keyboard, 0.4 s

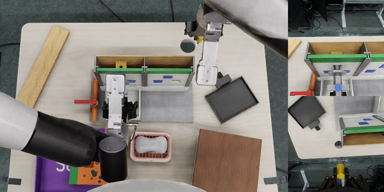R 142 829 367, 1 99 13, -100 0 8, 16. L -63 952 226, 1 74 68, 100 -1 0, 20. Camera 1092, 0 97 25, 100 0 0

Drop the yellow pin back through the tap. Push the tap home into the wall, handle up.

R> x16 L> w11 x13
